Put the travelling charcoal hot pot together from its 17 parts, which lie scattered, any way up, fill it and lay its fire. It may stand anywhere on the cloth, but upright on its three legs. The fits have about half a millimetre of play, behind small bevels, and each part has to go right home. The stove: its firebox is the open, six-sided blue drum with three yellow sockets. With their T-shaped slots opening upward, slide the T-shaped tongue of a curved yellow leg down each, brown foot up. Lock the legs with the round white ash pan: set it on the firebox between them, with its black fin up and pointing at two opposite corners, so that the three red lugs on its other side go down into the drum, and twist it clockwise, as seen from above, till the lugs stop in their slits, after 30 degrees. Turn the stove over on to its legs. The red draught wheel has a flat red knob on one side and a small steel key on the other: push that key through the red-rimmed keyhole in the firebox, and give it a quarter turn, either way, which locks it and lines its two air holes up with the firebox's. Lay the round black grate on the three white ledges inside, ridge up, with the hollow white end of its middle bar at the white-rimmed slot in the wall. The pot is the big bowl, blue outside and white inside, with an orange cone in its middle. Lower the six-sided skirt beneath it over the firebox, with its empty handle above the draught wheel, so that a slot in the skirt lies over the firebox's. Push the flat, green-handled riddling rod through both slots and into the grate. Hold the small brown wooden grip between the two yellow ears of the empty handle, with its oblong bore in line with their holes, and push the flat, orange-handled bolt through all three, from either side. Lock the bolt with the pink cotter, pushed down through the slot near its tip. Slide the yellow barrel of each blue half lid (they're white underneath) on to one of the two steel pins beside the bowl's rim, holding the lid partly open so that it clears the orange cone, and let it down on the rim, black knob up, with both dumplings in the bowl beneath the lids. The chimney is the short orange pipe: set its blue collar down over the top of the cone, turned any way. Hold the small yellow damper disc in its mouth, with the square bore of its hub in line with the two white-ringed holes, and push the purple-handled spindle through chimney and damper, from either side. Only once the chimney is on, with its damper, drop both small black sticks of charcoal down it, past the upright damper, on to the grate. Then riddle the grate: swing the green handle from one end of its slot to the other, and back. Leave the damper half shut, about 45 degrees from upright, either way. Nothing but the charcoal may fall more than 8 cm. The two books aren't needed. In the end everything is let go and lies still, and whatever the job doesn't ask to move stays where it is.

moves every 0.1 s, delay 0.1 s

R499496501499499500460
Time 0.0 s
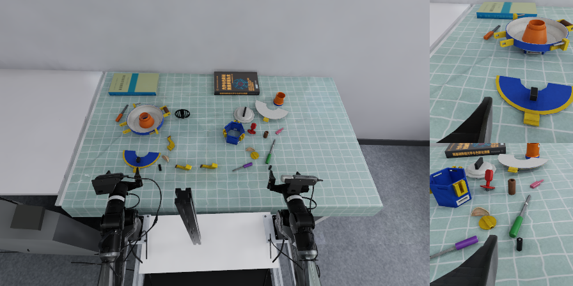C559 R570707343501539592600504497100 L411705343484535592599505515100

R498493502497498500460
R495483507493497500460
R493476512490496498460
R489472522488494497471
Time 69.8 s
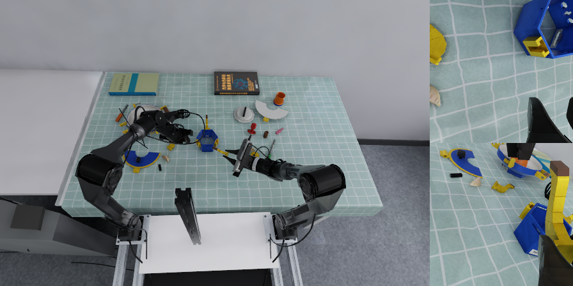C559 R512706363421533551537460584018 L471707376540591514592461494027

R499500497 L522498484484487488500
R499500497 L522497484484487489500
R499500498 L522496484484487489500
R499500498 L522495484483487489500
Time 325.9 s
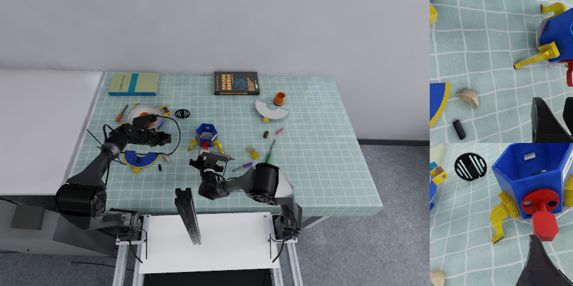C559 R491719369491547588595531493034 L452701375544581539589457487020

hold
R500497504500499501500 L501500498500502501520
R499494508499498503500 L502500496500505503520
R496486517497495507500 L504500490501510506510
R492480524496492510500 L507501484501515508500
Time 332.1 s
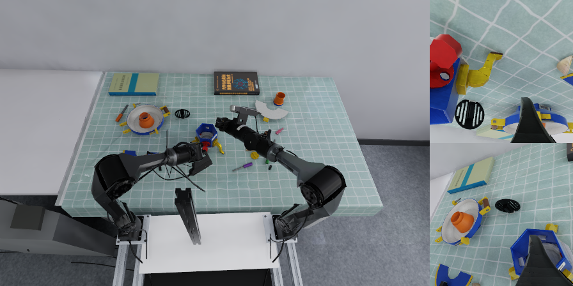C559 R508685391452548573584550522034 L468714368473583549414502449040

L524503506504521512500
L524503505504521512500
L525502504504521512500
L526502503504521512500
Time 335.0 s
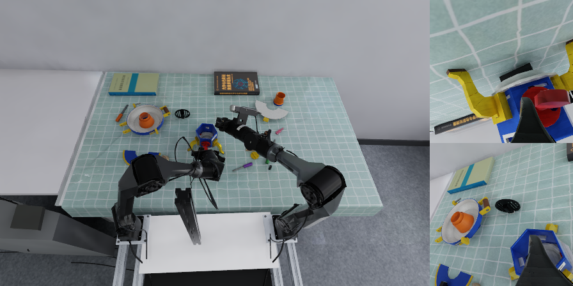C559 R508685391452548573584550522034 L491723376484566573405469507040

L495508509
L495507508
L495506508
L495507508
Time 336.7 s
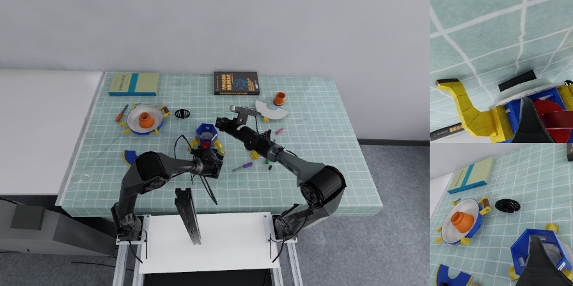C559 R508685391452548573584550522034 L489727380483566573405469507040

hold
hold
L500500500500500500460
L499500500501500500461
L500500500500500500475
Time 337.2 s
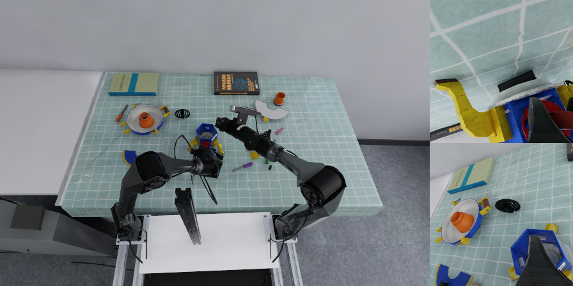C559 R508685391452548573584550522034 L489727380483566573405469506024

L500500500500500501478
L499500500500500501478
L499500500500500501478
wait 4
L500500500500500499490
L500500500500500497490
L501500500500500493490
L501501500499500489490
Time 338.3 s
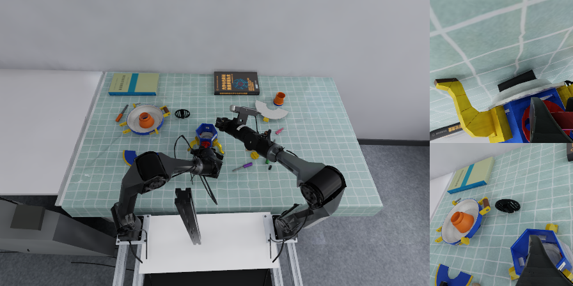C559 R508685391452548573584550522034 L489727380484566573405470506023

L503501499499501484490
L503500499498500482490
L503500499498500482490
L504500499498501483490
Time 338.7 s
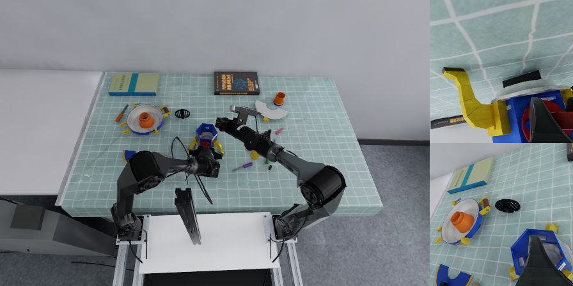C559 R508685391452548573584550522034 L490727380494568573402484506023

L503500499498500486490
L503500499498500489490
L502500499499500493490
L502500499499500495490
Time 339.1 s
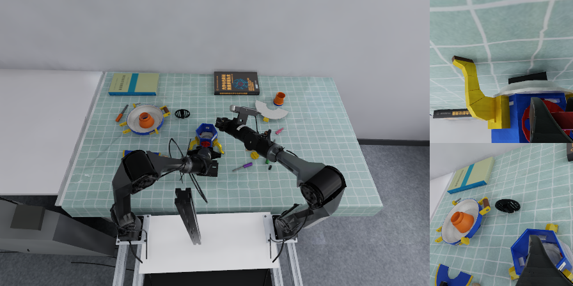C559 R508685391452548573584550522034 L490727380502570572400496507023

L501500499499500497490
hold
hold
hold
L500500499499500497514
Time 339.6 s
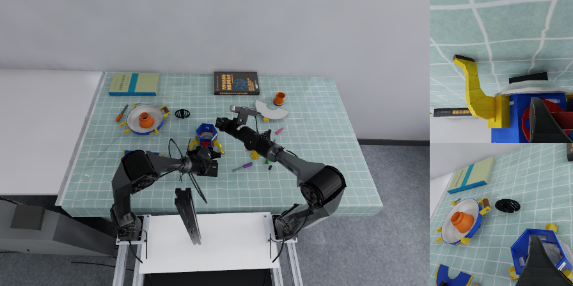C559 R508685391452548573584550522034 L490727380503569572400497506023

L500499499499500498512
L500499499500500499509
L500497500
L500497500
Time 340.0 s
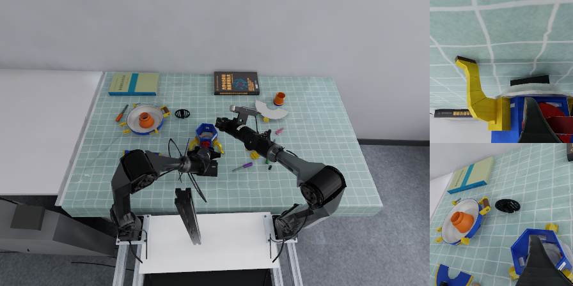C559 R508685391452548573584550522034 L490728380505571571400500507034

L500497500
L500497499
L500497500
L500495497
L500493495
L500488489
L500482484
L499479481
L497479480
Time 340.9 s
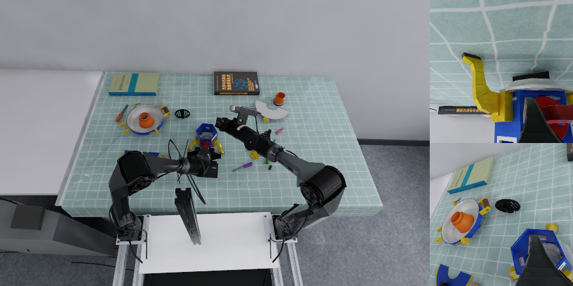C559 R508685391452548573584550522034 L491725378506570571400501508034

L496483484
L496487487
L496492492
L497494495
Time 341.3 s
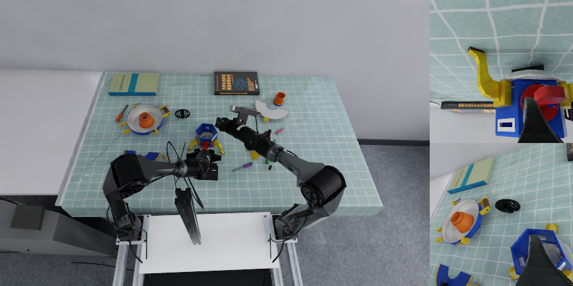C559 R508685391452548573584550522034 L491721373506570571400501507034

L497495497
L497496497
L498496497
L498496497
L498496498
L497496498
L497496498
L498496498
L498496498
L498495498
L498495498
R505498500500500499500 L493491500500497500540
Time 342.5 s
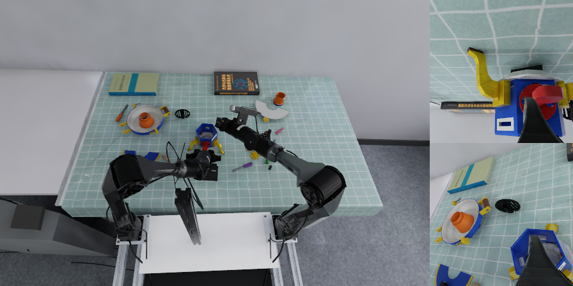C559 R508685391452548573584550522034 L490720373505570571400500507034

R510496500500499498500 L488486503500495500540
R521493499500498496500 L479476507499491500540
R529490497500497494500 L472469510498488500528
R526491496500497494500 L475471509498489500514
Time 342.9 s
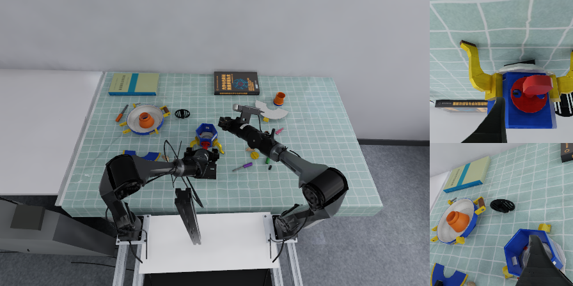C559 R512684391453550573585547522034 L487717374502571571400500503086

R529492494499498494500 L478474504496489497500
R534493492498499492500 L479478501493488494500
R526495493498499494500 L485483499494491495500
R519498494498500495500 L493492496493491491500
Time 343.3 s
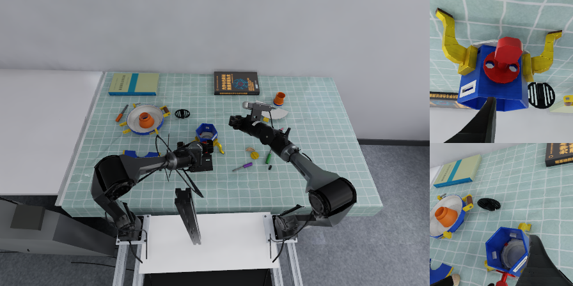C559 R522681390456554572588541523034 L480710376497574567401504491094

R515499495499500496500 L499499495493490487500
R510498496 L505502494492488483500
R505498497 L509503493492487480500
R501500498 L512502494492487479500
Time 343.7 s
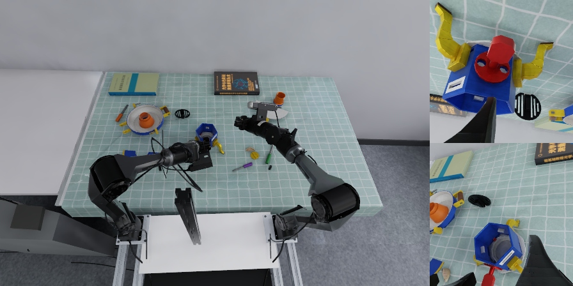C559 R527681389458556571590537523034 L478711375498580560403513478094

L513501494492486478500
L513500495492486479500
L513499496492486479500
L513497497493486479500
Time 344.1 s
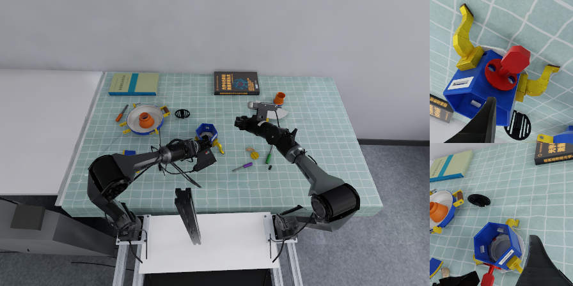C559 R527681389459556571590537523034 L481713373506585553412529462094

L514495498493485478500
L514494499493485478500
L513494499493485479500
L513493500494485479500
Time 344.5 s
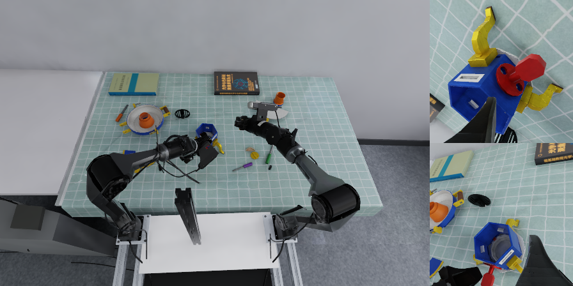C559 R527681389458556571590537523034 L484714373516587548427543446094

L513492501494485479500
L512491502494484479500
L512490503494484479500
L511488505494484479500
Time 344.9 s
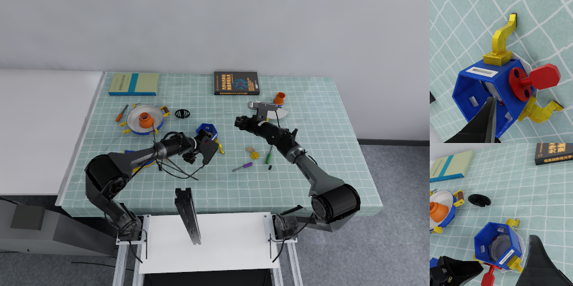C559 R527680389458556571590537523034 L487713374525586545447551432094

L511487506494484479500
L510486507494484479500
L509485508495484479500
L508484509495483480500
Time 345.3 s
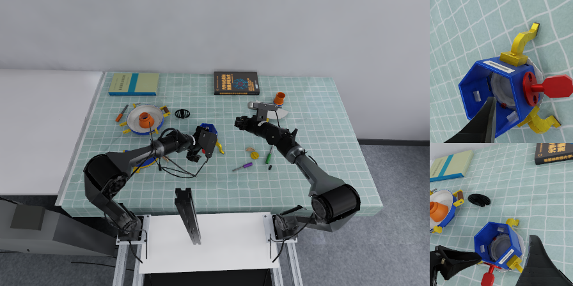C559 R527681389458556571590537523034 L490711376534583545471555422094

L507483510495483480500
L506482511495483480500
L505481513496483479500
L504480513497484480500
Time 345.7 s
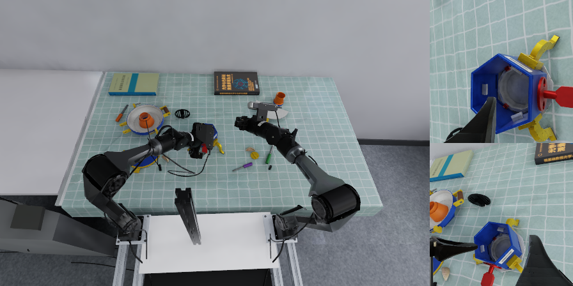C559 R527681389458556571590537523034 L491708380540578547496553415094

L504481512497485482500
L503484510498488485500
L502485508498489487500
L501486508499491488500
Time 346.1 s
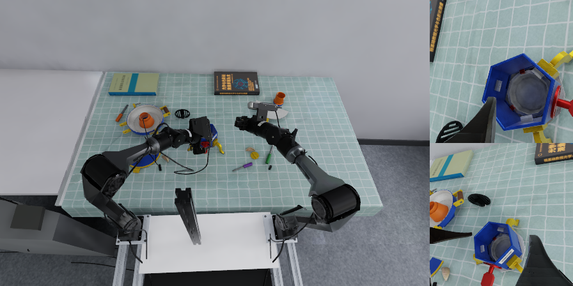C559 R527681389458556571590537523034 L491705384545573551517549414094

L501486507499491489500
L501486507499492489500
L501487506499493490500
L501489504500495493500
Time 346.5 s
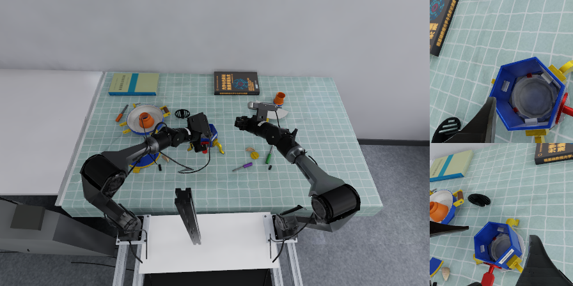C559 R527681389458556571590537523034 L491703386547570553529545415094

L502490502501497495500
L502491500501498497500
L502492500
L502492500
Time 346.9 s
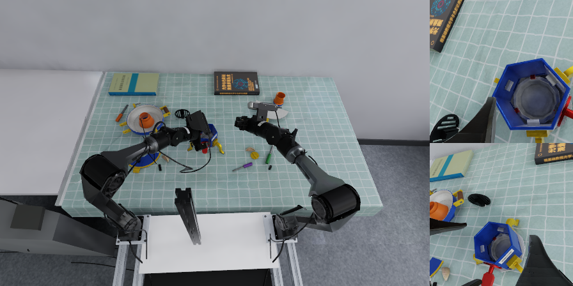C559 R527681389458556571590537523034 L490703387547569555534543416094

L503492499
L503492499
L503492499
L503492499
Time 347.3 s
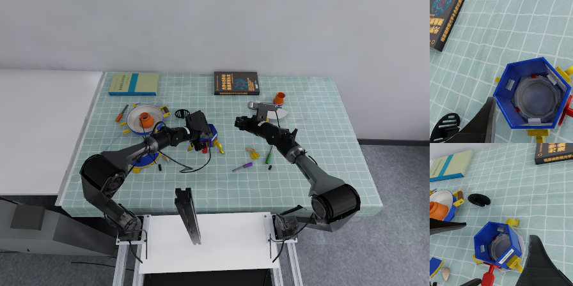C559 R527681389458556571590537523034 L490703387547569555534543416094

L503492499
L503492499
L503492499
L503492499
L503494499
L503494499
L503494499
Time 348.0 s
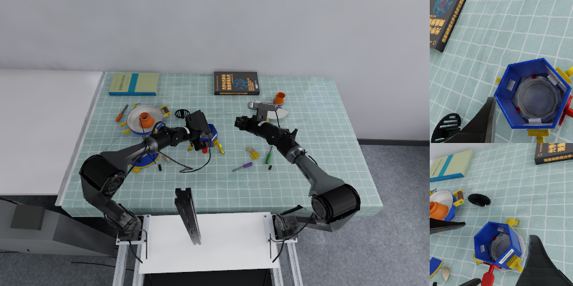C559 R527681389458556571590537523034 L490702387547569555534543417094

L503495499
L503495499
L503495499
L503495499
L503495499
L503496499
L502497500
L501498500
L501498500
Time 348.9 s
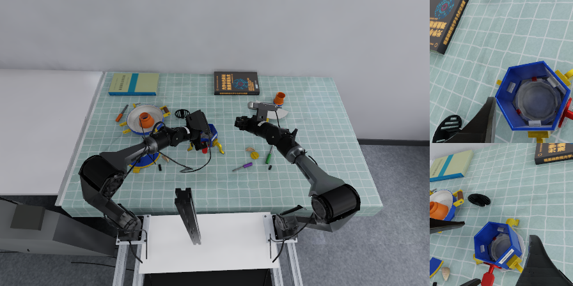C559 R527681389458556571590537523034 L491701387548568556534544417094

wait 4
L499495506499495494500
L496491512498489488500
L493487517497485484500
L489486519496483482500
L486487520496482482500
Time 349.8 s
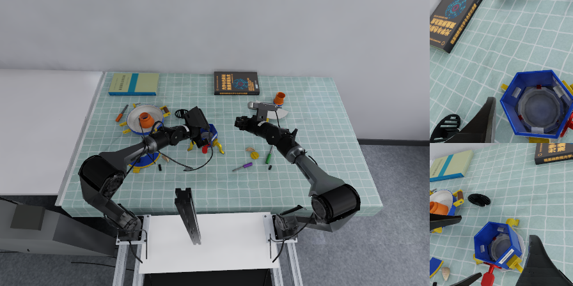C559 R527681389458556571590537523034 L491698390550564559547537420094

L485487520497482483500
L483488519497482484500
L482488519497482483500
L480489519497482483500
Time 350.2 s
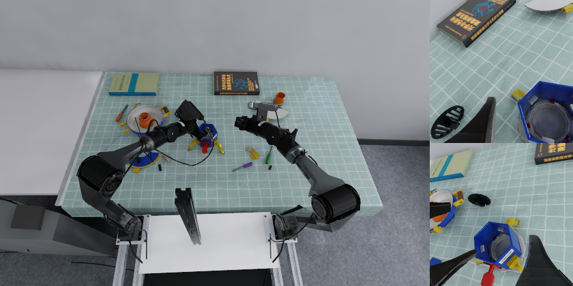C559 R527681389458556571590537523034 L487693396549557567568524430094

L479489519497482483500
L477490519497482483500
L476490518497482483500
L475490518497482483500
